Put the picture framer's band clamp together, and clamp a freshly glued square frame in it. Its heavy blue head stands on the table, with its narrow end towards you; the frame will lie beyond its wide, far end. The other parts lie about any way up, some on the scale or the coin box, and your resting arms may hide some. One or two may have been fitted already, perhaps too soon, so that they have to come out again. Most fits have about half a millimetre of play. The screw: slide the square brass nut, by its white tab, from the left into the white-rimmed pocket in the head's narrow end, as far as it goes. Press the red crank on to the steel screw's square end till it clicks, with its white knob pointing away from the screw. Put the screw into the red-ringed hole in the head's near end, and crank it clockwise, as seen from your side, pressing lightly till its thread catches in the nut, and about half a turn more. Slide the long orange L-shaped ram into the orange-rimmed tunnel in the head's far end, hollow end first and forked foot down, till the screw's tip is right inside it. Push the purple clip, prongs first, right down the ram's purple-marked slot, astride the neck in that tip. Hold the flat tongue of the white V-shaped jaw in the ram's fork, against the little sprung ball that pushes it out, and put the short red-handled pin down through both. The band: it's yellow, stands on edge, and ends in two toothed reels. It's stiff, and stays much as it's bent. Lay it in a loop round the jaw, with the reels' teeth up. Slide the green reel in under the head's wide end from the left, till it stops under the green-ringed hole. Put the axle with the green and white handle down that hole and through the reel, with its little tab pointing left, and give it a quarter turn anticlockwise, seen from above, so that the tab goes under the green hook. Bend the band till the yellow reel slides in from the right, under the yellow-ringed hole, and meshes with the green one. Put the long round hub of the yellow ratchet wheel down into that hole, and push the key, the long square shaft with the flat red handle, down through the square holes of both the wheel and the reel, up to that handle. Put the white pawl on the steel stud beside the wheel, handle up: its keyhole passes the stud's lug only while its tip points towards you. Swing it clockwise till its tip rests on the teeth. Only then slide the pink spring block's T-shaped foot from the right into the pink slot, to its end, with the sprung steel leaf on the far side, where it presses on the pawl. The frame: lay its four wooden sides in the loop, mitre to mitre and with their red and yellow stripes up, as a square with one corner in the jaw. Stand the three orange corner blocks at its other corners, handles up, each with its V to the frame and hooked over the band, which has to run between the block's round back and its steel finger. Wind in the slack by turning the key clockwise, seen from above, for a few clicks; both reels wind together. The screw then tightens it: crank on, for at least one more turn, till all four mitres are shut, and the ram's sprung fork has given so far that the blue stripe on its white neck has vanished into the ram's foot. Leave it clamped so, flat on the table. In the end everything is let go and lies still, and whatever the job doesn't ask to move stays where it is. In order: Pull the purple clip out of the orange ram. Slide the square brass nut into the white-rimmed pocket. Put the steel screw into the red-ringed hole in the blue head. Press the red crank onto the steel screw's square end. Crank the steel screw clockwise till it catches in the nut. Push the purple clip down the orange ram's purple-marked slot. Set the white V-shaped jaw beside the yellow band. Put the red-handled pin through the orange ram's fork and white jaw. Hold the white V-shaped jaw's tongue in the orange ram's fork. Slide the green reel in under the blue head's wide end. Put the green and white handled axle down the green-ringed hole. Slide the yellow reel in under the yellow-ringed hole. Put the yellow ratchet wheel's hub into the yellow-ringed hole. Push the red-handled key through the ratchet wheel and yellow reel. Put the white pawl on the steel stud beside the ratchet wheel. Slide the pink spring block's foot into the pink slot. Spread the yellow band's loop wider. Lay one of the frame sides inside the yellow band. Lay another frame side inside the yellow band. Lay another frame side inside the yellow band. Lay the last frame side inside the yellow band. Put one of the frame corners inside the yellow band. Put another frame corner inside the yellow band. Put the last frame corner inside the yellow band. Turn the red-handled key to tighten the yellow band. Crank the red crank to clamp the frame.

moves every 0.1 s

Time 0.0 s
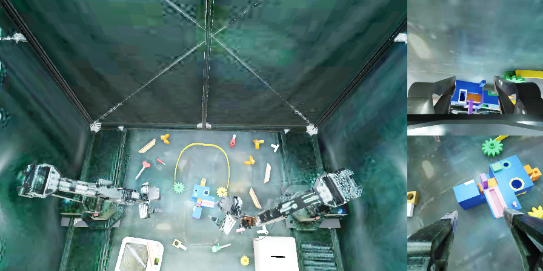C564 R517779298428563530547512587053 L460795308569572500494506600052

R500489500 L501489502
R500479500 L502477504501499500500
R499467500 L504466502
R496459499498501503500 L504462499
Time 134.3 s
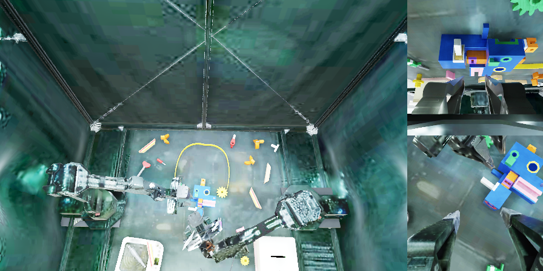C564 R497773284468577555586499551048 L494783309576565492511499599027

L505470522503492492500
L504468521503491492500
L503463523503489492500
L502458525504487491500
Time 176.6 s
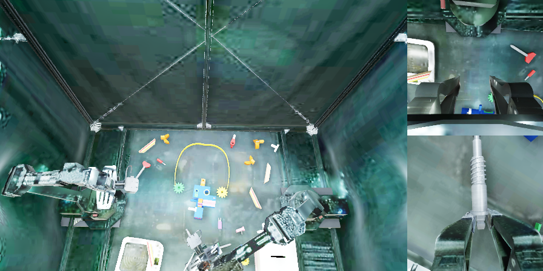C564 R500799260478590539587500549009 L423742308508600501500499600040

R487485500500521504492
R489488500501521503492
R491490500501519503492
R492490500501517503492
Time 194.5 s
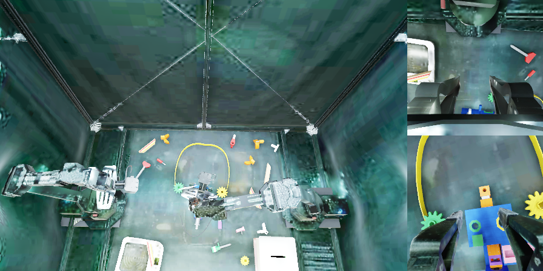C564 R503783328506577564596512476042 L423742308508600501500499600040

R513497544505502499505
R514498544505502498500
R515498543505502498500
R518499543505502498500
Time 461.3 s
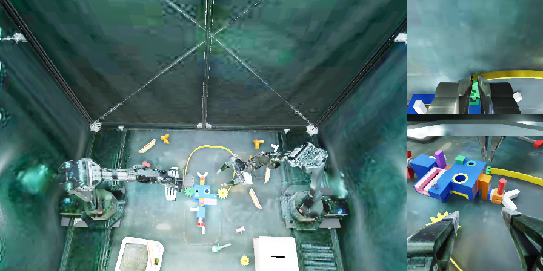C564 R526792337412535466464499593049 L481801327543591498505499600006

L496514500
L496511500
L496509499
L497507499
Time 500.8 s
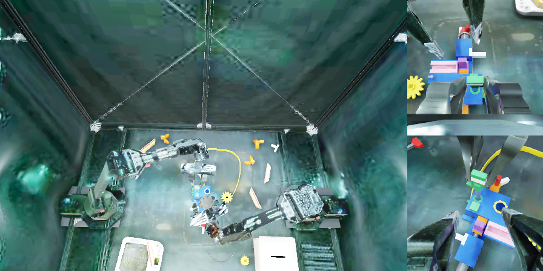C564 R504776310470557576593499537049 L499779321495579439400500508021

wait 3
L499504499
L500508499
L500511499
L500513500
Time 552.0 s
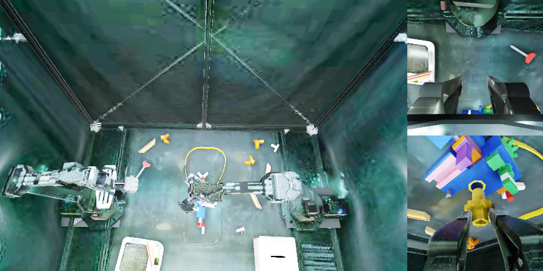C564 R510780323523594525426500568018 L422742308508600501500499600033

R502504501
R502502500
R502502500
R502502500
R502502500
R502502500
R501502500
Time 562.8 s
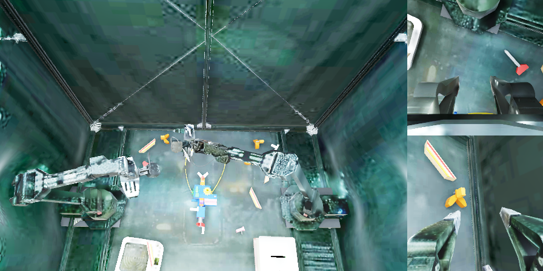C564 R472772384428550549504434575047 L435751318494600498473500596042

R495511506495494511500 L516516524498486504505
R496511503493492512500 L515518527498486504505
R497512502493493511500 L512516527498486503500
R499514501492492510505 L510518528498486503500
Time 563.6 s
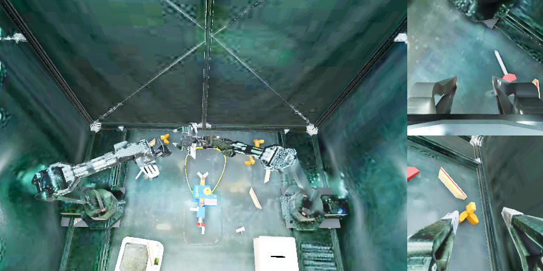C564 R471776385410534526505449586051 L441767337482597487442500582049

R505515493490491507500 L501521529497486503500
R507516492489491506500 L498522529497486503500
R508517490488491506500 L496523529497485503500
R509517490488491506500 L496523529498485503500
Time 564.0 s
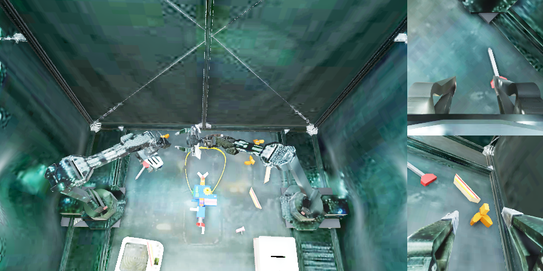C564 R473780382405529512500459591051 L440777346479595479429500571051

R510516489488491506500 L493523528498485503500
R512516489488491505500 L491524528497486503500
R513516488488491505500 L490524527497486502500
R516518486486490505500 L488524526497486502500
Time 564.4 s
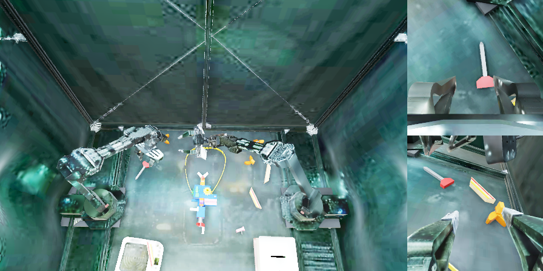C564 R477783378403523498491471595051 L437787355478593471419499558051

R518518486485490505500 L487521523498487502500
R515516489487492503500 L490514517499490501500
R515515489488492503500 L496504510500494500500
R515515489489493503500 L500498504501497499500
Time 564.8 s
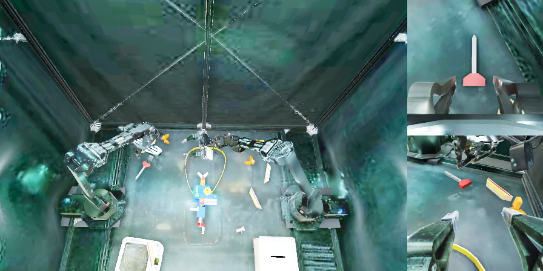C564 R482786374403518486483482597051 L433793360479592466414499550051

R515514490489493503500 L501495502
R513512492490495502500 L501495502
R511511494492496502500 L501495502
R509511495493497501500 L501495502
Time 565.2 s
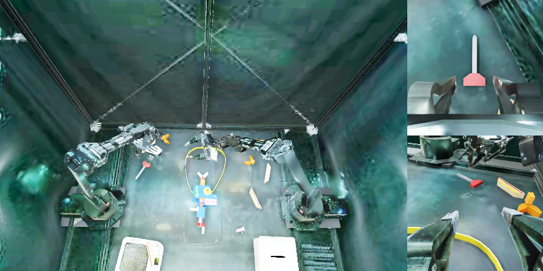C564 R486788371403512477476492597051 L433793360479592466413499550051

R509511495493497501500 L501495502
R509510496493497501500 L501495502
R509510496493497501500 L501495502
R508509497494497501500 L500496502
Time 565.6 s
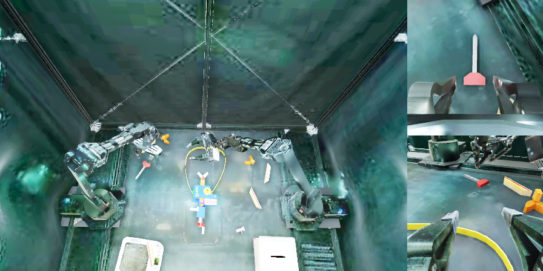C564 R489789370404509473473496596051 L434792360479592466413499549051

R505508498496499500500 L500497501
R503507499 L500498501
R502507500 L500498500
R501506499 L500498500
R501506499 L500498500
R501506499 L500498500
R501506499
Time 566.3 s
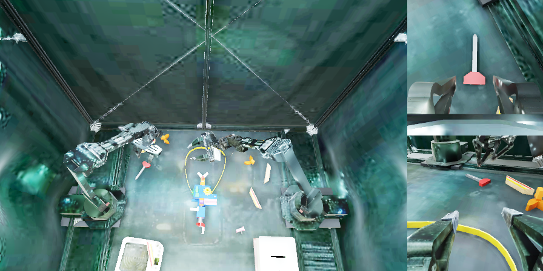C564 R489790369404509472472498596051 L434792360480592467413499549051

R501506499
R501506500
R501503500
hold
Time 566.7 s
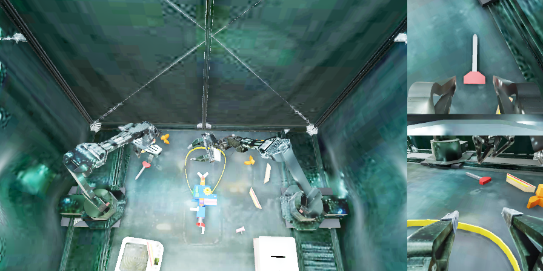C564 R489791369404509472472499596051 L434792360480592467413499549051

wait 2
L499507499
L499513499
L498518497
L496521496
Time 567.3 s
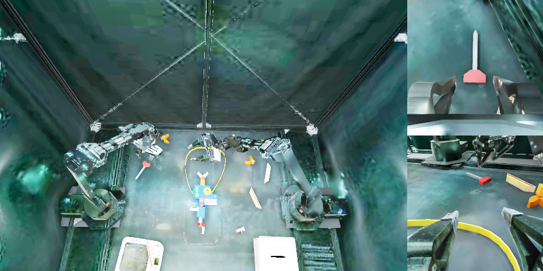C564 R490791369404509472472499596051 L434794361481593468413499549051

L496523495
L496523495
L496522495
L496520495
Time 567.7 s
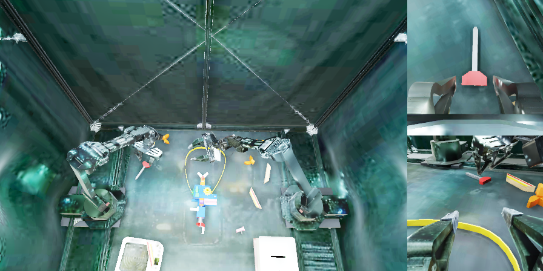C564 R490791369404509472472499596051 L433800360481593468413499549051

L496517495
L497512496
L497511496
L497512496
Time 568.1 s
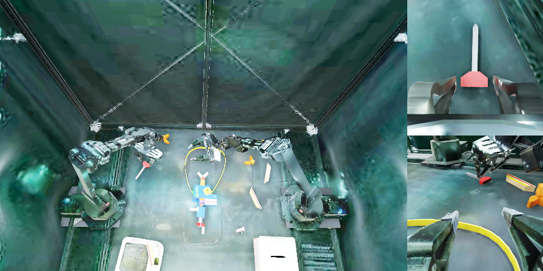C564 R490791369404509472472499596051 L433803360482593469413499548051

L497513496
L497514496
L497512496498502501500
L497508496
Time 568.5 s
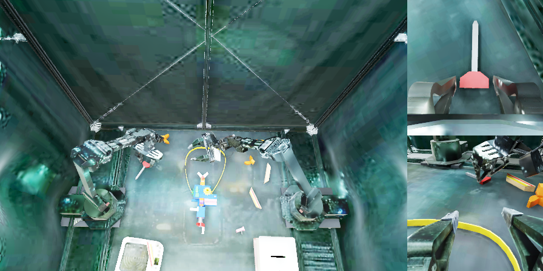C564 R490791369404509472472499596051 L433806360482593469413499549051

L497506496
L497505496
L497505496
L497505496
L497505496
L497505496
L497505496
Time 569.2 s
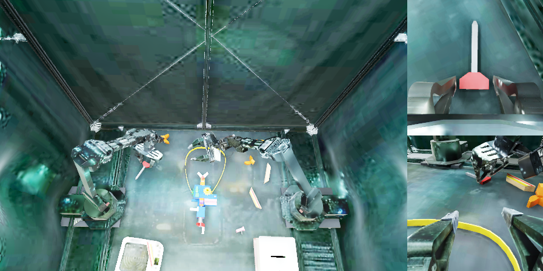C564 R490791369404509472472499596051 L433807359481593468413499550051

L498504497
L499502498
hold
hold
hold
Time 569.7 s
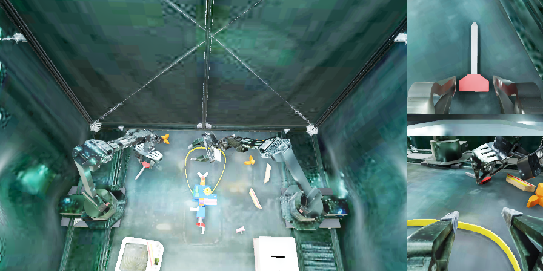C564 R490791369404509472472499596051 L433807359481592467413499550051

L500501499500500501460
L500501499500500501460
L500500500500500500460
L500500499500500500460
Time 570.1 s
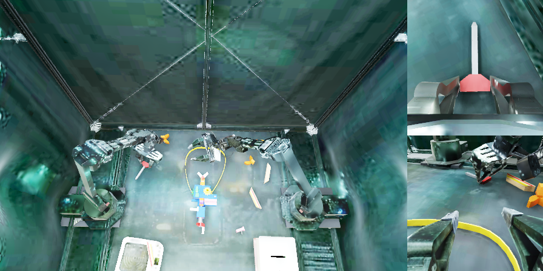C564 R490791369404509472472499596051 L433807359480592467413499550041

L500500500500500500460
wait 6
R510493491500499500500 L500489500
R521487483 L500478500
R518481486 L501478501
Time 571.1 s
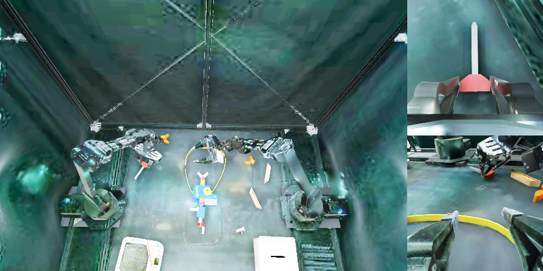C564 R494791366405510472472502596051 L432805358479592466413499550041

R520477485502498502500 L506479505504500502490
R524477480502497501500 L511480508506501504490
R528475476502497501500 L514478509508502505490
R529476474502498501500 L517479509510503507490
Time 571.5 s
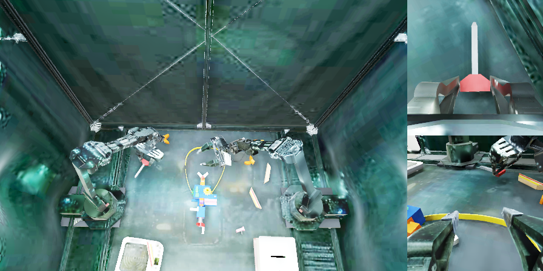C564 R502785359405510470470501595051 L434799359473592470414491550041

R529478473502498501500 L520481510512503507490
R529479472502497501500 L522482510513504508490
R530482471501497501500 L522484510513503507490
R530483471 L523486510513503507490
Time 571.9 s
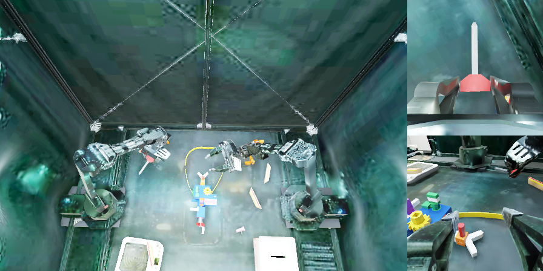C564 R511780351406510468468501595051 L439795362464592483417477551041

R530484471 L523486510514503507490
R530486470501498501500 L525485508515502506490
R530488469 L526485507515502505490
R529489470501498501500 L526485506515502504490
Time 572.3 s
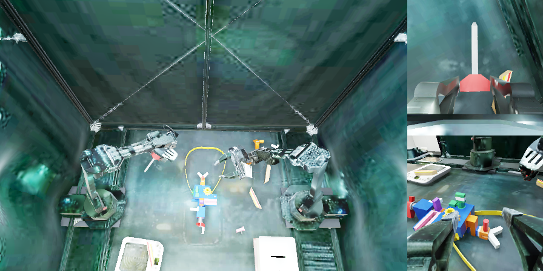C564 R522775342406509467467500594051 L447791364456590498421462548041

R529491470 L531482505518502503490
R529492469500497500500 L536479504521502503490
R519496479 L540478502523502502490
R509499489 L541476499523502500490
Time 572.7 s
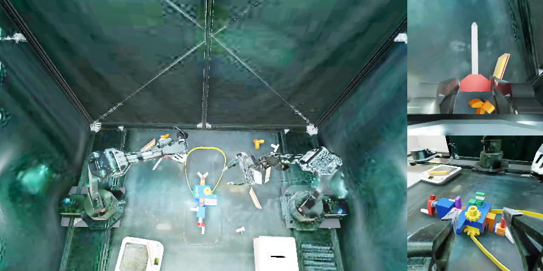C564 R531772333407509465465500594051 L459785365452585522424447537041

R503501495 L541475497523501498490
R502501497 L540474495523501496490
R501502497 L528480497516501497490
R501502497 L527480494516501496490
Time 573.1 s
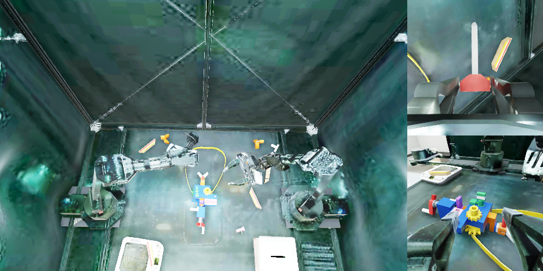C564 R531772332407509465465500594051 L471780362454579541423442526041

R501502497 L530478493518500494490
R501502497 L526481494515500494490
R501502497 L528480489515501493490
R501501497 L530477488517500492490
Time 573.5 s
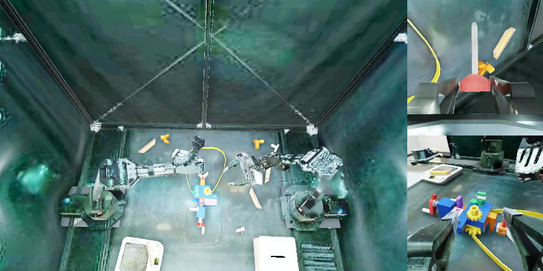C564 R531772332407509465465499594051 L479775360458573554420442515041

R501502498 L525479490514500493490
R500501498 L526478485514501492490
L528476484516500489490
L523479488514501491490
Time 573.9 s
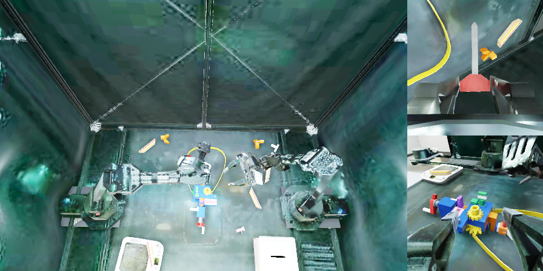C564 R531772332407509465465499594051 L486771355463567564416447507041

L524478483514501490490
L526475480515500488490
L522478484512501489490
L522477480512501488490
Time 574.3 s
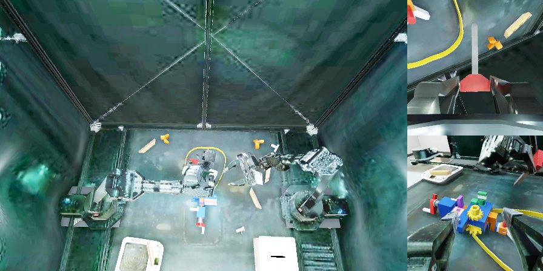C564 R531772332407509465465499594051 L495765348472560575410456501041

L523475478514500486490
L518478482512500489490
L519478477512501488490
L520476474513501485490
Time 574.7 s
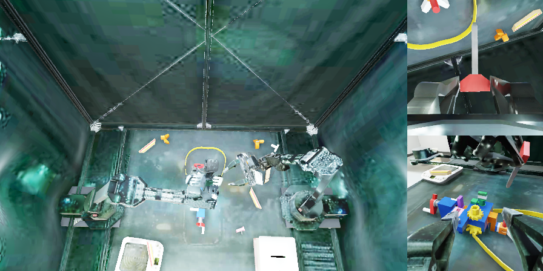C564 R531772332407509465465500594051 L501761341479552583405468496041

L516479479510501487490
L515479475510502486490
L516479474510501484490
L513480479509501487490
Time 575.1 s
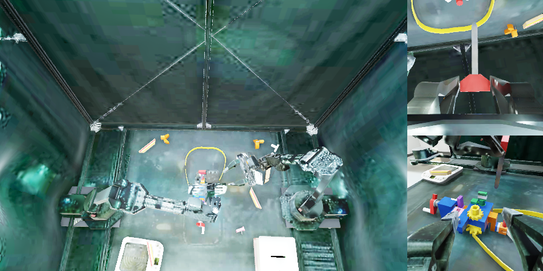C564 R531772332407509465465500594051 L506757333488545589402483495041

L511484478508501488490
L510487480507501487490
L509489481507501488490
L507490486505501491490
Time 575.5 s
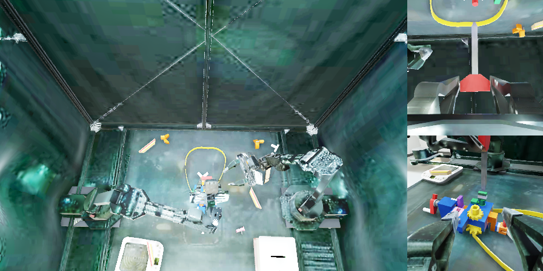C564 R531772332407509465465500594051 L509756326493539592400494495041

L504494492503500494490
L502498498502500496490
L502499499501500497490
L501500499
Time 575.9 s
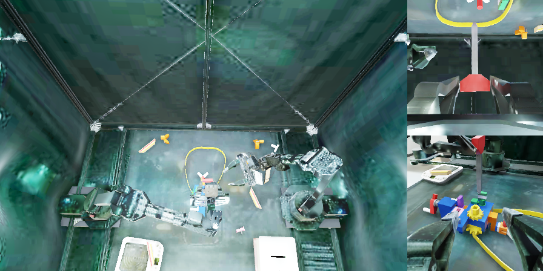C564 R531772332407509465465500594051 L510757324495538592400497495041

L501502499
L500502499
L500502499501500497490
hold
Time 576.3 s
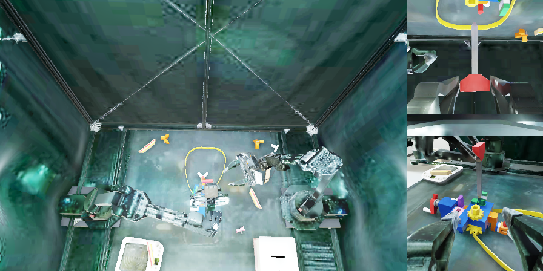C564 R531772332407509465464500593051 L510759324495538592400498495041

L500497500
L501495499
L501494499
L501494499
L500494499
L501494499
L501493499
L500494499
L501493499
L500493499
L500493500
L500493499
L500493499
L501493500
L501493500
L501493499
L501493499
L501493499
L501493499
L501493499
L500493500
